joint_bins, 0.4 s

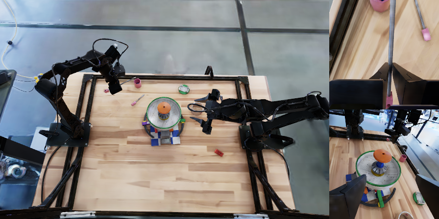R joints 6 58 48 -19 25 -3, 40 -124 269, 34 82 -45, 94 -26 24, 71. L joints 60 99 68 -54 8 34, 263 273 90, 0 -17 -98, -91 -42 7, 6. Camera -314 6 1024, 42 0 -91, 1 -100 1

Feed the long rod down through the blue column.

134 141 128 159 146 122 226 125 121 126 129 136 105 0
